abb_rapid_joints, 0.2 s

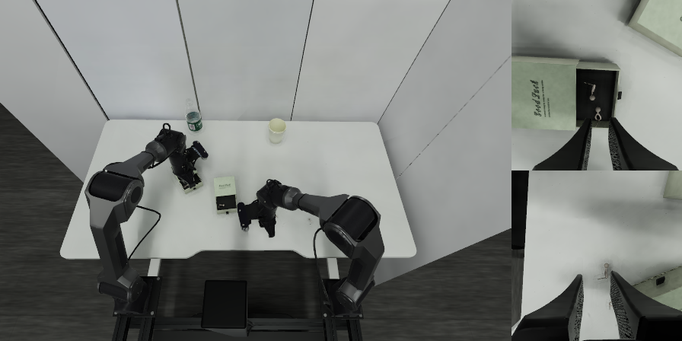R joints 46 107 -58 0 44 -59, 226 -71 49, 2 4 -100, 97 25 3, 24. L joints -15 116 -82 1 61 41, 372 206 70, -2 1 -100, -83 -56 1, 16. Camera -118 -26 941, 52 -2 -85, 1 -100 3
T_ROB_R: MoveAbsJ [45.5,106.7,-58.3,-0.1,44.0,-59.4], vmax, fine, tool0;
T_ROB_R: g_MoveTo 24.5;
T_ROB_L: MoveAbsJ [-15.4,115.8,-81.5,1.2,60.6,40.9], vmax, fine, tool0;
T_ROB_L: g_MoveTo 16.0;

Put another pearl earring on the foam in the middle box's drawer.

T_ROB_R: MoveAbsJ [44.1,109.3,-61.5,-0.1,46.7,-63.8], vmax, fine, tool0;
T_ROB_R: g_MoveTo 24.6;
T_ROB_L: g_MoveTo 15.6;
